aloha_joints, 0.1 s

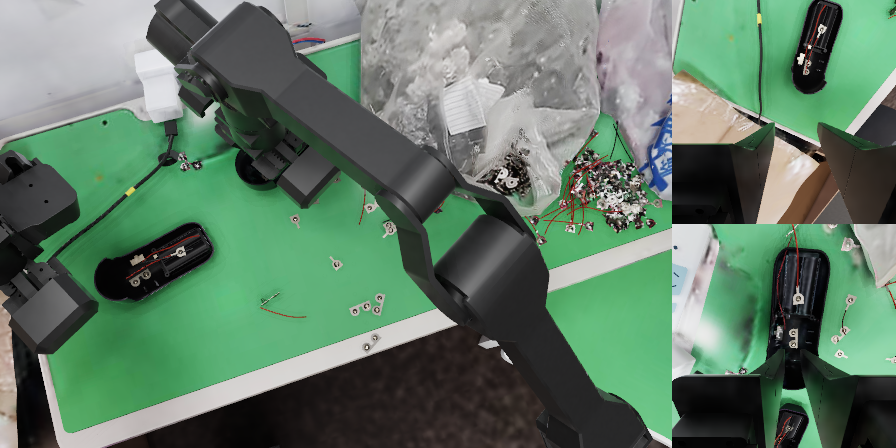R joints 29 137 125 -76 0 89, 418 -3 62, 4 1 -100, -87 -48 -4, 14. L joints 2 105 95 -80 0 65, 339 243 149, 0 1 -100, -89 -46 -1, 39. Camera 141 2 767, 23 -8 -97, -32 -95 0
[0.034, 1.826, 1.658, -1.399, -0.005, 1.126, 0.46, 0.500, 2.392, 2.183, -1.321, 0.007, 1.562, 0.17]

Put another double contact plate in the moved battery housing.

[0.034, 1.826, 1.658, -1.399, -0.005, 1.126, 0.46, 0.492, 2.359, 2.236, -1.444, 0.070, 1.560, 0.49]
